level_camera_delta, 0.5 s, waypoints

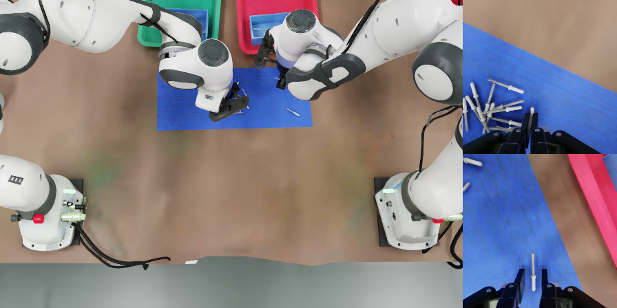R 155 1242 533, 0 100 0, 36 -1 93, 24. L -50 1233 449, 1 100 0, -89 1 -45, 5. Camera 1257, -1 97 23, 100 1 0

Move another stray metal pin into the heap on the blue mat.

R498506501500500500501 L501502500499502501515
